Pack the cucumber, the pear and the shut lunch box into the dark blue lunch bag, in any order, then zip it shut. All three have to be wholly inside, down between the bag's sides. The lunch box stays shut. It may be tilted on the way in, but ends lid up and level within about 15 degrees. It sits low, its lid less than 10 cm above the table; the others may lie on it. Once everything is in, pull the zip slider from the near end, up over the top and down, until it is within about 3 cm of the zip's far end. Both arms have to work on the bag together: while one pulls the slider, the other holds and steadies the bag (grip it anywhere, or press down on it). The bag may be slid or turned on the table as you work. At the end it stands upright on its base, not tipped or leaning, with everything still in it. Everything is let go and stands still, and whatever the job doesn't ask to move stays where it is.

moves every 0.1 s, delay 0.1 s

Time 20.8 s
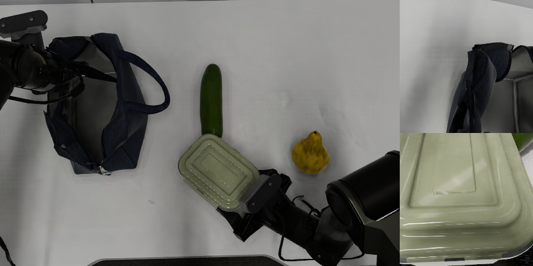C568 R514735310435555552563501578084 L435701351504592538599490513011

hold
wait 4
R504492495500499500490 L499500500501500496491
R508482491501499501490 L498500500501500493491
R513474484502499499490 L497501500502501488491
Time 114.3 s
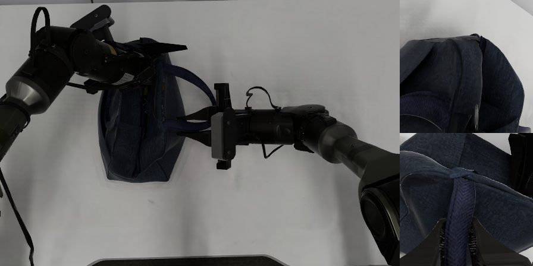C568 R489702329408538514495453588017 L474695349534589530588459523002

R500503499 L500502504508512520500
R500503499 L501502505508512520499
R500503499 L501502507508510518500
R500503499 L500502509507509515499
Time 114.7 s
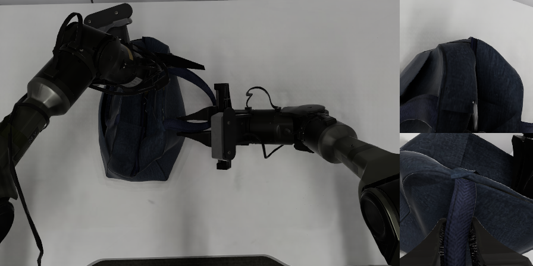C568 R489702329408538514494453588017 L475696350518593533597478507002

R500502499 L499501512505505510499
R500502499 L498501514503503506500
R500502499 L497501515502501504499
R500502499 L496501512502501503500
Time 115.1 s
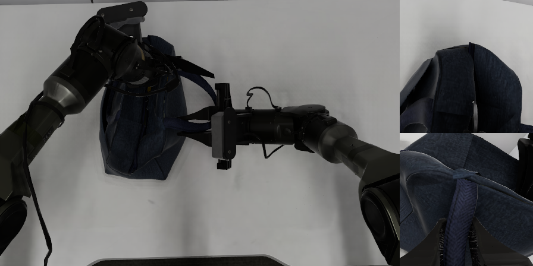C568 R489702329409538515495454589017 L476696352515593534598483503002

R499502498 L495501513502500502499
R499501498 L494501515
R499501498 L494500517
R498501497502498500504 L493500517503499501499
